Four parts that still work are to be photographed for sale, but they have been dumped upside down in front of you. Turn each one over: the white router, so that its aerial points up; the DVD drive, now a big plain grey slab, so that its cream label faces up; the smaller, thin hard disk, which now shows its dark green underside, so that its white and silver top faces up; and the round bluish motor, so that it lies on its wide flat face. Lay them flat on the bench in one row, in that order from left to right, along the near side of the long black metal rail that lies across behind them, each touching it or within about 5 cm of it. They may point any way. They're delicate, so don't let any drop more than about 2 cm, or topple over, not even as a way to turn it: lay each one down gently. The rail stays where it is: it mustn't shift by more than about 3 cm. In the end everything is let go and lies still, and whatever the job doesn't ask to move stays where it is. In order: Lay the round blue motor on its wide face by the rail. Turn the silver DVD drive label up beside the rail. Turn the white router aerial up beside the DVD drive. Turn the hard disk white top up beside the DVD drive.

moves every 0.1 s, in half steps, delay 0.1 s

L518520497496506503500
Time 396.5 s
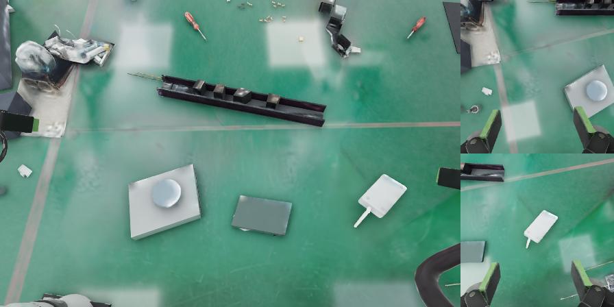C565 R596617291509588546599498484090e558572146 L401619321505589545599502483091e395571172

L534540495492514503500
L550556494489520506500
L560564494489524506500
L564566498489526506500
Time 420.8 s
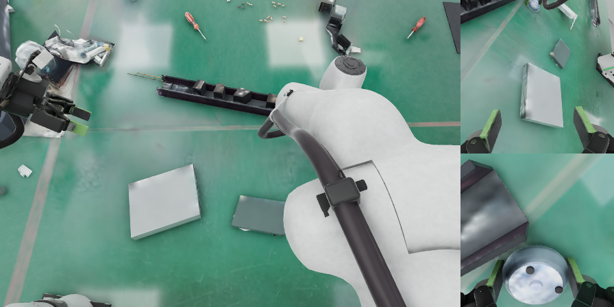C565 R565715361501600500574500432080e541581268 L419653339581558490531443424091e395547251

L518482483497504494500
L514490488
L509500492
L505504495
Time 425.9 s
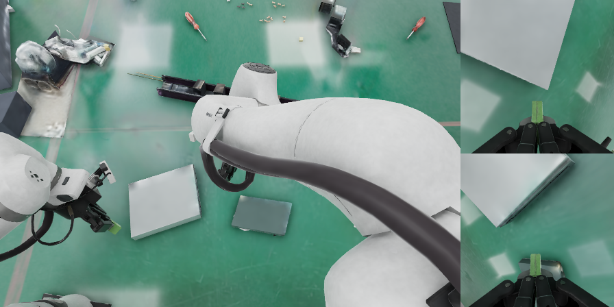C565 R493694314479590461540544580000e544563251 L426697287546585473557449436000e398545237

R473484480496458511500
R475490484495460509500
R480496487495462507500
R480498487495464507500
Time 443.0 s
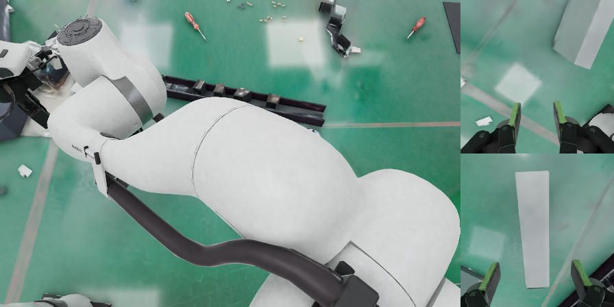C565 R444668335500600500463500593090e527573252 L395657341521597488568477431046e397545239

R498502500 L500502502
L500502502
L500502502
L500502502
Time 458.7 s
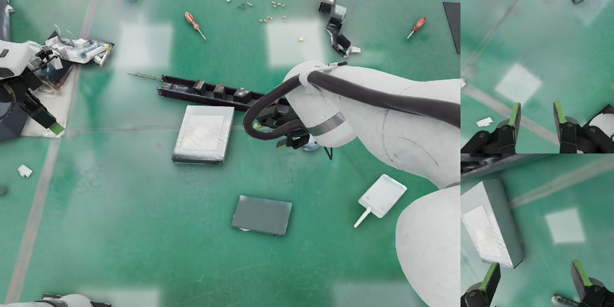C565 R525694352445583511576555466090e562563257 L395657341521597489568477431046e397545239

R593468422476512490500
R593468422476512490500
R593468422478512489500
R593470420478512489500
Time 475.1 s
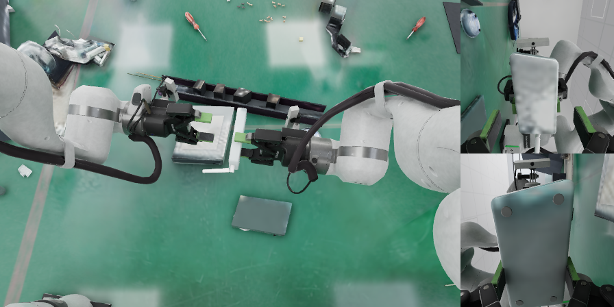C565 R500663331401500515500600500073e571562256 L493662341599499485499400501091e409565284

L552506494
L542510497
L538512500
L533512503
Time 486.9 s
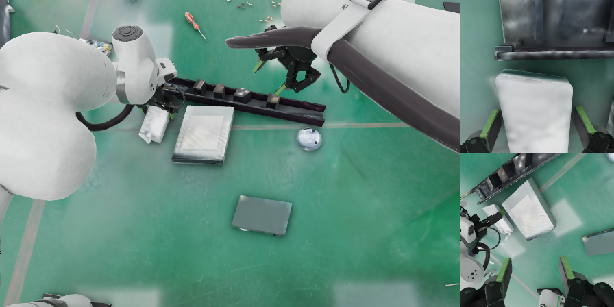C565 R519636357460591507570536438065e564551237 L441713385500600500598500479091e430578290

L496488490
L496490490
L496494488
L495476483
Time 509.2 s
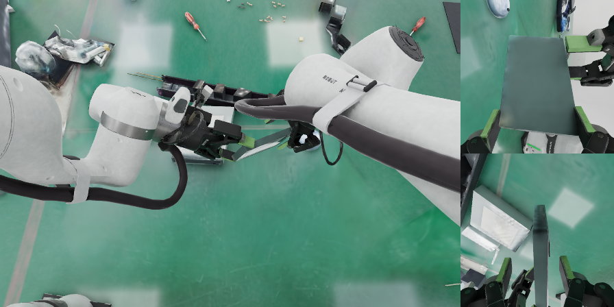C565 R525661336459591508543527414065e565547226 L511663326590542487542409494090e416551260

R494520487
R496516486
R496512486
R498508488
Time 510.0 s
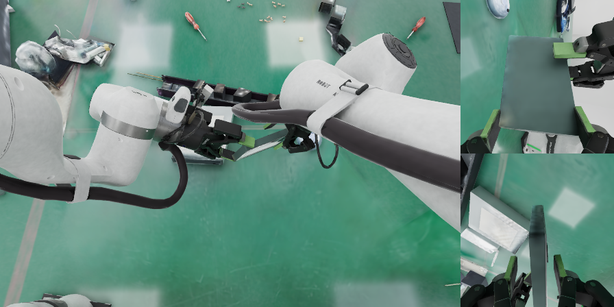C565 R524663335459591509542527413041e565547227 L511663326590542487542409494090e416551260

R503500491500500500460
R503496493500500500470
R506494497500500500480
R506494497502500500480
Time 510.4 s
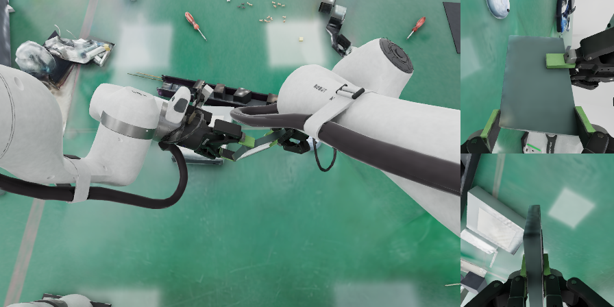C565 R524664335459591509542527413020e565547227 L511663326590542487542409494090e416551260

R506494497500500500480
R504494497
R502494498
R502496498
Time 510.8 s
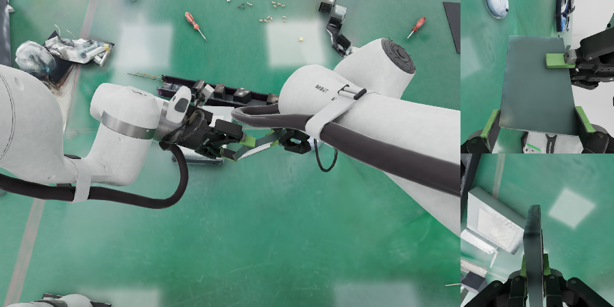C565 R524664335459591509541527413020e565547226 L511663326590542487541409493090e416551260

L498504498
L496504499
L496504499
L496504499
L496504499
L496504499
L496504499
L496504499
L496504499
L496504499
L496504499
L496504499
L496504501
L496504501
L496504501500500502514
L498504500
L498504500
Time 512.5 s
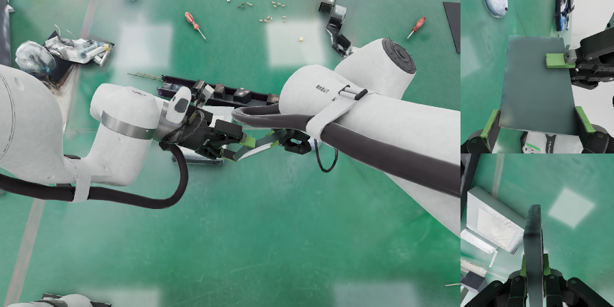C565 R524664334459591509542527413020e565547226 L511663326590542486541409494091e416551260

hold
hold
R498498502 L504502497
R496498503 L504502497
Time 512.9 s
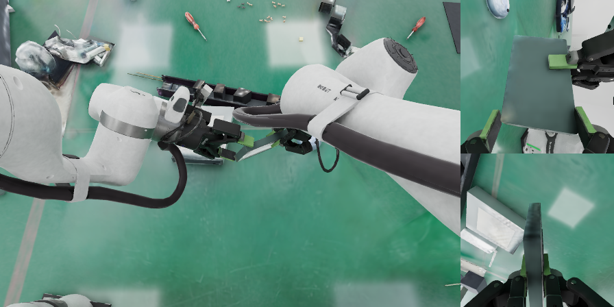C565 R525664334459591508542527413020e565547226 L511663326590542487541409494091e416551260

R496498503 L504500497
R496500503 L504500497
R496500503 L504500497
R496500503 L495496497
R496500503 L487492494
R496500503 L477488494
R496500503 L468484493
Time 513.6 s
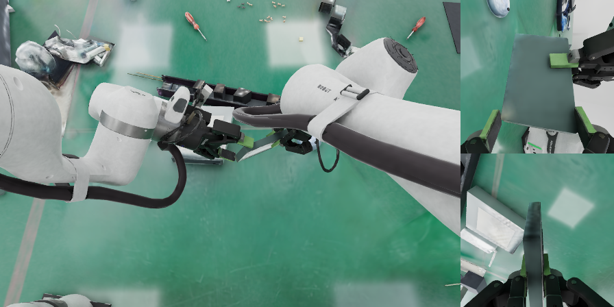C565 R525663334459591508542527413020e565547226 L510663326589542486542409493091e416551260

R496500503 L462480492
R496500503 L460476490
R498504511505488491490 L452468490
R499510516508474485490 L442460489
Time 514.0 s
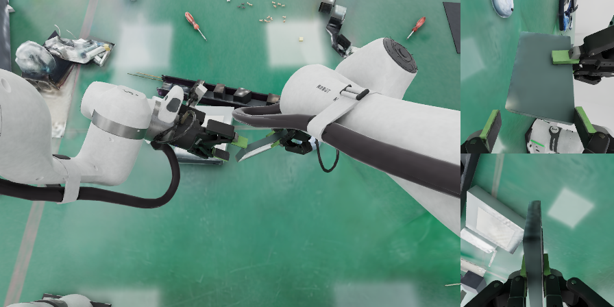C565 R525663334460591508543527414020e565547226 L505663326589544487544410492091e414550257

R500514524511462478490 L434456490495498497500
R499522529512456474490 L432452491495498497500
R497528533512452474490 L428454491496498499500
R496534535512450474490 L428458493494498501500
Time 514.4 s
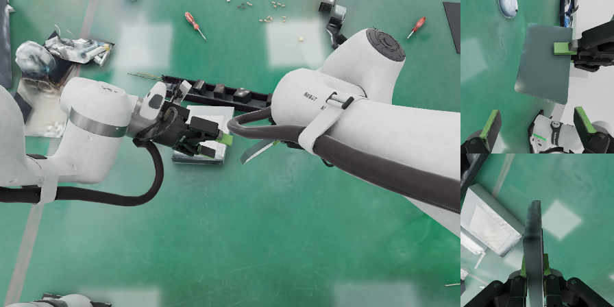C565 R525663336470595507561525425020e564548227 L495659327588545487544411491091e410548253

R496536537512450474490 L424466496495498505500
R496536539512448474490 L423472498495500507500
R496534541512448474490 L421476499497500509500
R494534541512448474490 L421478500498498511500
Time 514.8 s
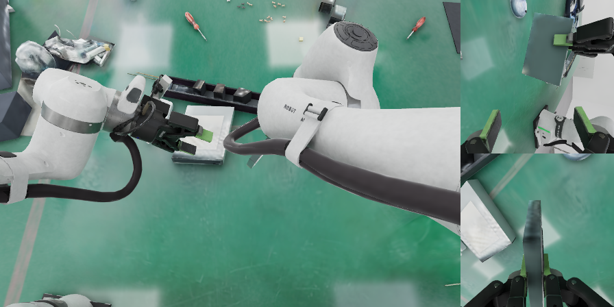C565 R526666339482598507580518443020e563549231 L484658328586550487549414490091e406547248

R495532543512448474490 L421480500498498512500
R493534542512448474490 L421480500496498513500
R493534544514448473490 L421482500496498513500
R491534542514448475490 L421482502498498512500
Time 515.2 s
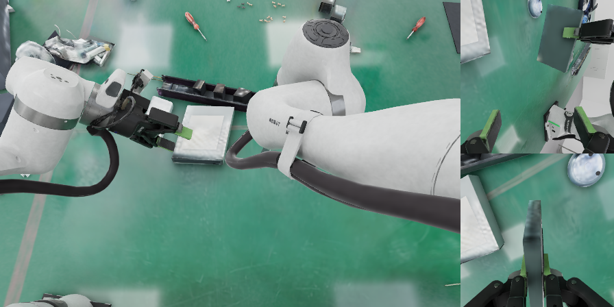C565 R527668342495599510593508465020e561550235 L471658330581558488557418489091e404546245

R491534542514448475490 L421484502498498512500
R493534542512446476490 L421484502498498512500
R493534542512446474490 L421484502496498513500
R493534542512446474490 L423484502496498513500
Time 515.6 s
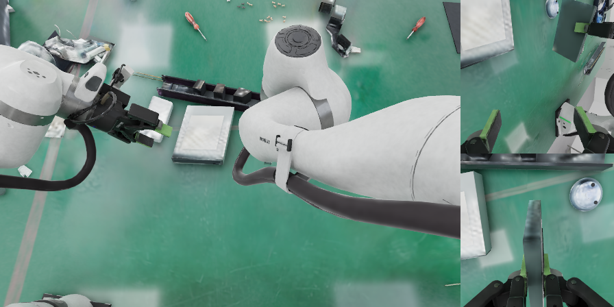C565 R527670346504599515599498485020e560551237 L460658332576564489563423488091e402545242

R493534542512446474490 L423482502496498513500
R492534540512444474490 L426482504498498512500
R492534540512444474490 L426480506498498512500
R492534540512444474490 L426480508498498514500
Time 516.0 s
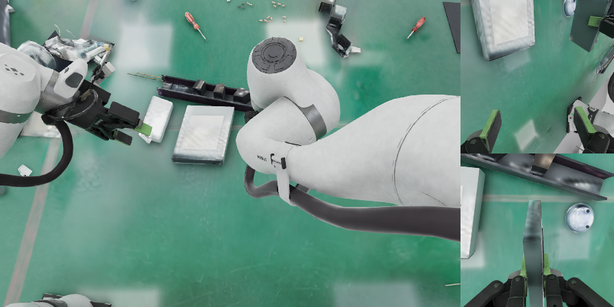C565 R527673350514596523598484508020e559553240 L447659333570571490570430488091e400545240

R492534540512444474490 L425480510498498514500
R492534538510444474490 L425480512498498514500
R492536538510444472490 L425482514498498512500
R490536536510444472490 L425482514498498512500
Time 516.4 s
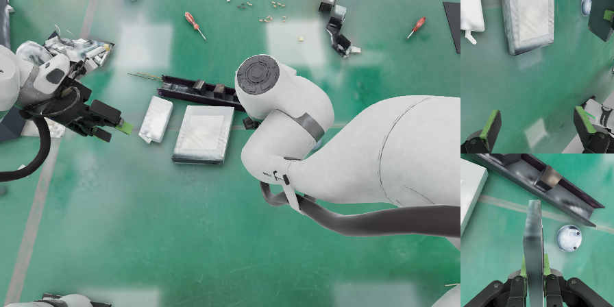C565 R527675354521591534589468531020e557554243 L433658335562578492577438486091e399545238

R490536536510444472490 L425484514496498513500
R487534534510444472490 L425484514496498513500
R487534534510444472490 L449482508495498509500
R485534535508444472490 L474484504494498503500
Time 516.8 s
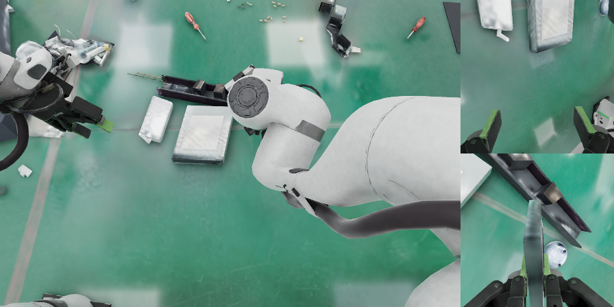C565 R528678359525585546574453548020e556556245 L421658337555583493582445486091e398545237

R485536533508444472490 L494484501
R485536533508444472490 L502486500494498499500
R483540531508444472490 L504486499493498497500
R482542529508446474490 L504486499495498497500
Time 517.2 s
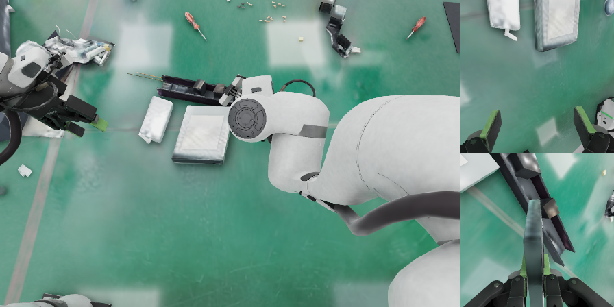C565 R528680363525579557552440561020e554558248 L420658337554584493583445486091e398545237

R482548529508446474490 L502488502
R480552527508448474490 L500492502
R481566523505454479490 L500496500
R480578517503462483490
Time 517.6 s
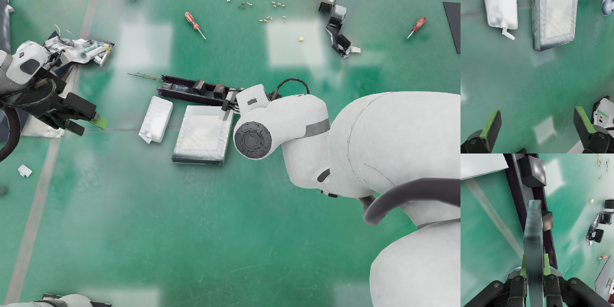C565 R528682366521572566531431566020e553560251 L421657337555583492582444487091e398545237

R480570511498472488490
R481570505497482494490
R480564501495488497490
R482560499496490499490
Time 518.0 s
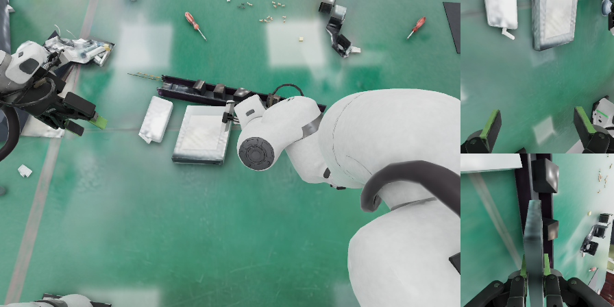C565 R528689369519569570520428567020e551564255 L421656337555583492582444488091e398545237

R483550497494490499490
R485546496494492499490
R487544496494492499490
R487542494496492499490
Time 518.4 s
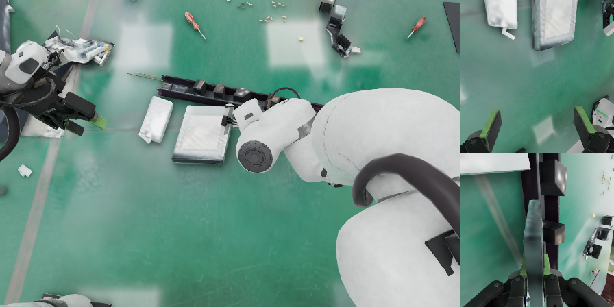C565 R527693369518569570519428567020e549566258 L421656337555583492582444488091e398545237

R489544492496492499490
R489550492494492499490
R489552492494494499490
R491556491494494499490
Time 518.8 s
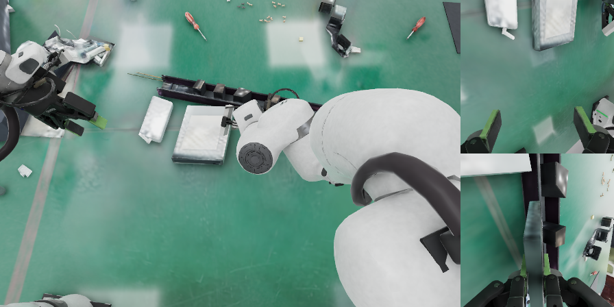C565 R527694370518569570518427566020e549566258 L421656337555583492582444488091e398545237

R492554489494494499490
R494552489492494499490
R496550486492496499490
R496550486492496499490
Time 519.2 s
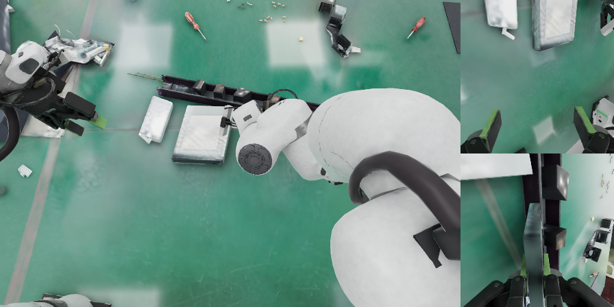C565 R526694370517568571518427566020e549567259 L421656337555583492582444488091e398545237

R498548486492496499490
R498548486492496499490
R498548486492496499490
R498548486492496499490
R498548486492496499490
R498548486492496499490
R498548486492496499490
R498548486491496497490
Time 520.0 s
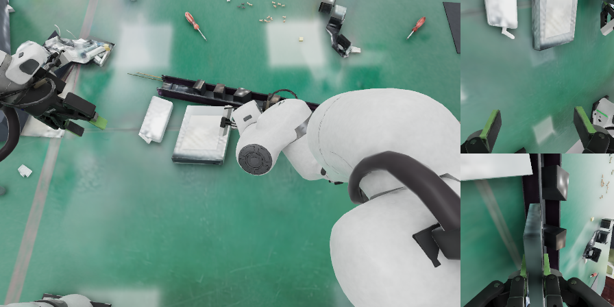C565 R526694370517568571518427566020e549567259 L421657337555583492582444488091e398545237

R498548486491496497490
R500500500500500500490 L500500500
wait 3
R497500494498498500490
R496498486496498499490
R493498481494496499490
R490496473492496499490
R489502471491494497490
R489508471491494497490
R491516471491494497490
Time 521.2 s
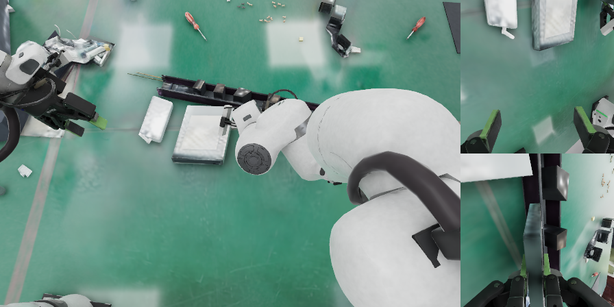C565 R526694370517569571519427566020e549567259 L421657337555583492582444488091e398545237

R494522473491494497490
R494520475493494497490
R494524477493494497490
R493526479493494497490
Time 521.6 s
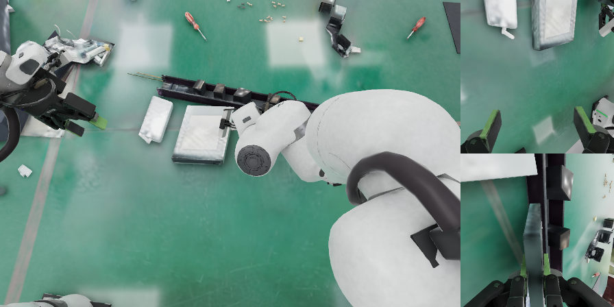C565 R526696369517569570519428567020e548567259 L421657337555583492582444488091e398545237

R493526481494494499490
R492524485496494499490
R492522487496494499490
R490522489496494499490
